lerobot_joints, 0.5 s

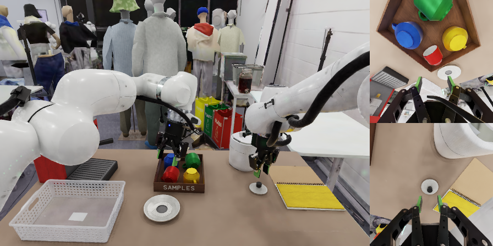R joints 17 0 -7 -128 0 129 -20, 520 -325 86, 0 0 -100, 50 -86 -1, 45. L joints -36 39 2 -63 2 83 4, 536 43 118, -26 23 -94, -63 -78 -2, 71. Camera -240 -25 624, 92 0 -40, 1 -100 1
{"right_j1.pos": 17.3, "right_j2.pos": 0.4, "right_j3.pos": -7.2, "right_j4.pos": -127.7, "right_j5.pos": 0.3, "right_j6.pos": 128.6, "right_j7.pos": -19.9, "right_grip.pos": 55, "left_j1.pos": -36.3, "left_j2.pos": 39.0, "left_j3.pos": 1.7, "left_j4.pos": -62.8, "left_j5.pos": 1.7, "left_j6.pos": 83.1, "left_j7.pos": 4.3, "left_grip.pos": 86}

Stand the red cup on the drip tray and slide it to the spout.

{"right_j1.pos": 17.3, "right_j2.pos": 0.4, "right_j3.pos": -7.2, "right_j4.pos": -127.7, "right_j5.pos": 0.3, "right_j6.pos": 128.6, "right_j7.pos": -19.9, "right_grip.pos": 55, "left_j1.pos": -34.8, "left_j2.pos": 44.0, "left_j3.pos": 2.9, "left_j4.pos": -54.2, "left_j5.pos": -3.3, "left_j6.pos": 81.7, "left_j7.pos": -9.6, "left_grip.pos": 86}
